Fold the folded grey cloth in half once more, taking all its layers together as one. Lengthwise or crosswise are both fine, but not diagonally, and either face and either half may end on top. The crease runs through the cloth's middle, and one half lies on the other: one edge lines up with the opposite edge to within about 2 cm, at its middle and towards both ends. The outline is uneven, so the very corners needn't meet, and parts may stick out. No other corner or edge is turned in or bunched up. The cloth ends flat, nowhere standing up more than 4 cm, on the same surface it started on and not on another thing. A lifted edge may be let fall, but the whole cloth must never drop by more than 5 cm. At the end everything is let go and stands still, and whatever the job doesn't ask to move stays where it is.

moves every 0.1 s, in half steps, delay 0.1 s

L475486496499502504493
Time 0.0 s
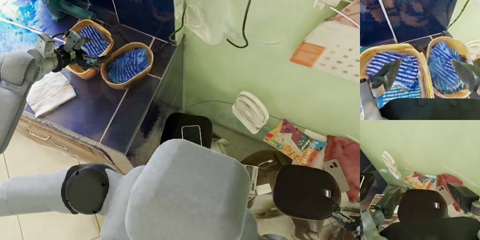C570 R631776285502557582600499498088e556740169 L431739403556558559572501431089e361703274

L452472493495504507493
L416462493495504509485
L395464491494506513489e495448493
L381474491492504513483e493438495
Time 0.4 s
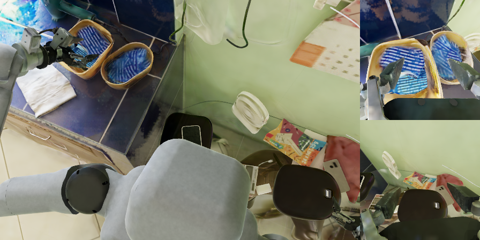C570 R631776285502557582600499498088e556740169 L417733400555564553568502427074e360699273

L379486491492506515487
L379496491492506515482
L381500491494506513487
L383510488494506513482
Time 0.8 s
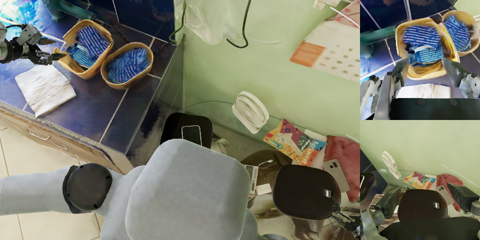C570 R631776285502557582600499498088e556740169 L394732397551573546563505422054e360691274

L383518488492506513488e499466518
L389532489492506513483e498472525
L389546488490506514488
L411554488492504511492
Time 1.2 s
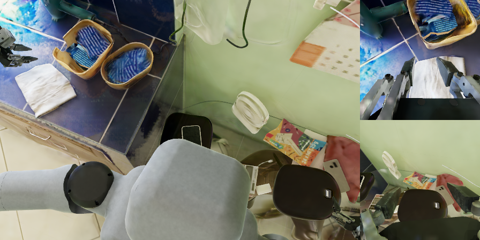C570 R631776285502557582600499498088e556740169 L371738394545581538557507418035e359686278

L428560493494504511500
L454552493495504509500
L473542496495502505500
L488522498
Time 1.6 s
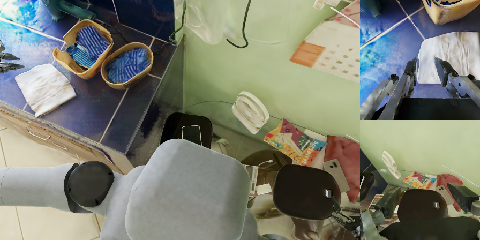C570 R631776285502557582600499498088e556740169 L360748392541584535555508417032e359685282

L498508500
hold
hold
L500528510496500499500
L501550518493500495500
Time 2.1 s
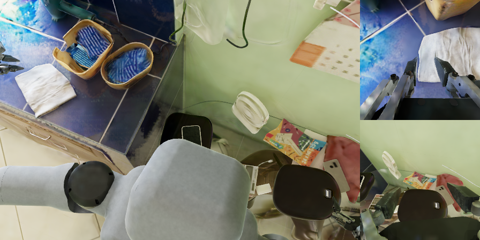C570 R631776285502557582600499498088e556740169 L360751393541585534555506417032e359686284

L501554516493498495500
L493532509
L499526506496500499500
L506526509e501514518
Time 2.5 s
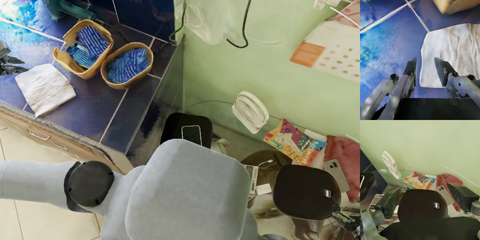C570 R631776285502557582600499498088e556740169 L360759396543585531555502417032e360686289

L505528507e502514514
L505518507
L505514507
L505514505498500498500
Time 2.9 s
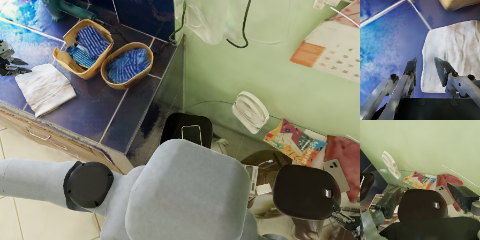C570 R631776285502557582600499498088e556740169 L361763397543585530555501417032e360688291

L503510504
L502510502
L500512500
L500514500
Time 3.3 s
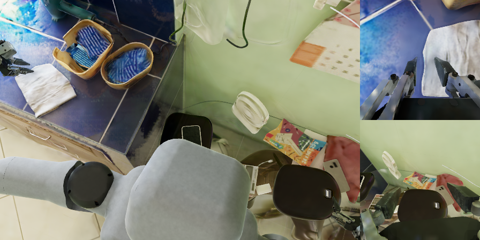C570 R631776285502557582600499498088e556740169 L361766397544585529555500417032e360688293

L502508500500500500468
L502502500500500500468
L502500500500500500479
L500500500500500500491
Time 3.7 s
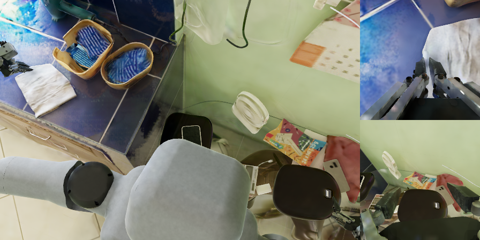C570 R631776285502557582600499498088e556740169 L361767397544585529555500417009e360688292

L500500500500500500491
L500500500500500500491
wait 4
L508464487511500506491
L516428475520500513491
L531408465529502516491
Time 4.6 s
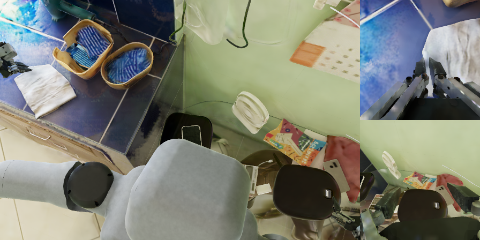C570 R631776285502557582600499498088e556740169 L361760394539585535557508418009e360688282

L545408462533504519491
L552424447534504521491
L561438438532506521491
L563466437527506518491
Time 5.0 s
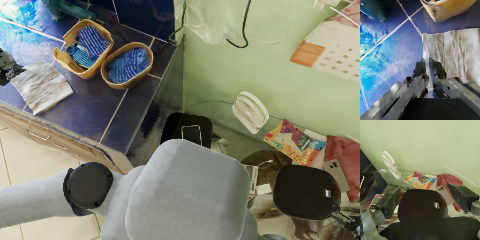C570 R631776285502557582600499498088e556740169 L368745384526580555553536423009e364689256

L562488442525504514491
L558500444520504511491
L555516449520504513491
L549530452523502515491
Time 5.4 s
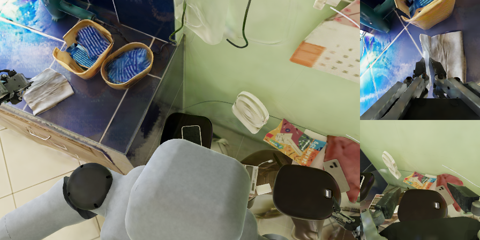C570 R631776285502557582600499498088e556740169 L376744373518572567547554430009e374694233

L551536453518502511491
L546540460520504511491
L541544467527504514491
L532538473517500507523
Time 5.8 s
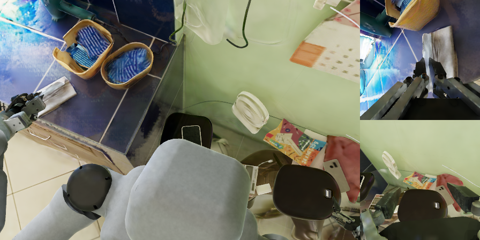C570 R631776285502557582600499498088e556740169 L382752365510561579539570440009e386699218

L529524481506502501523
L527504469500502498532
L531494451495500495520
L517460453486500490532
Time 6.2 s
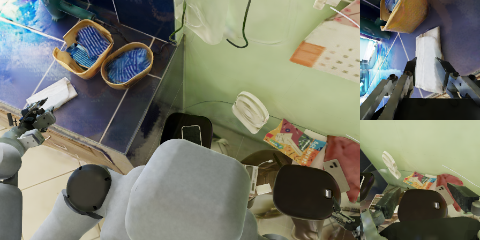C570 R631776285502557582600499498088e556740169 L388755357511560579540570441042e394698211

L500430462478502487524e488416500
L468414479476502492537e465416522
L449414488476500492527
L459446498489498496517
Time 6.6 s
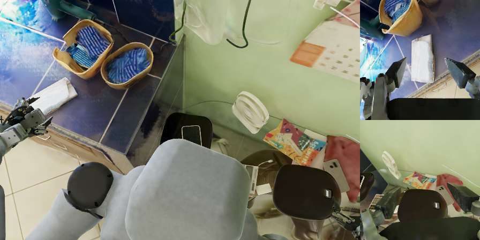C570 R631776285502557582600499498088e556740169 L386740351520571567546553429083e393687211

L476480502498498502505e493498507
hold
hold
hold
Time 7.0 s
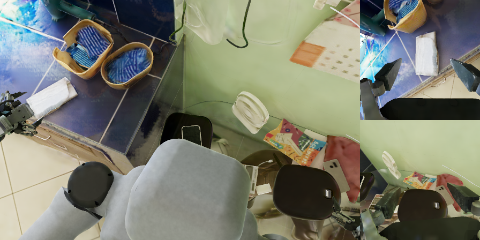C570 R631776285502557582600499498088e556740169 L383737351519572567547553429087e390684213

hold
hold
hold
hold
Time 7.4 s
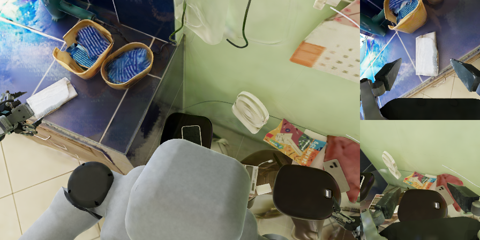C570 R631776285502557582600499498088e556740169 L383737351519572567546553429087e390684213

hold
hold
hold
hold
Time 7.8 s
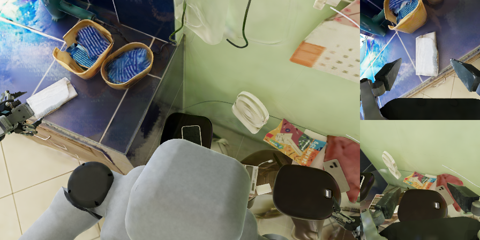C570 R631776285502557582600499498088e556740169 L383737351519572567546553429087e390684214

hold
hold
hold
hold
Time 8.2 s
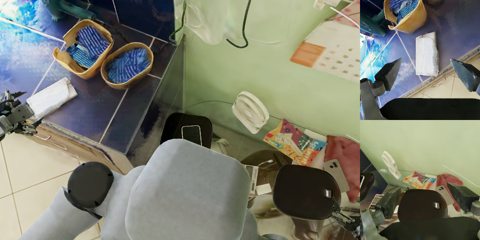C570 R631776285502557582600499498088e556740169 L383737351519572567546553429087e390684214

done
